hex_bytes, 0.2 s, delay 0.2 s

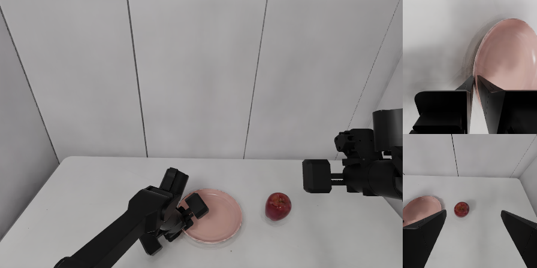R 295 341 384, -1 63 78, 100 -2 2, 86. L -39 591 423, 22 88 43, 79 -42 45, 4. Camera 617, 2 54 84, 100 -3 0

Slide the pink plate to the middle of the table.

80080080080080080000D7FD7F07C08187ED806A35
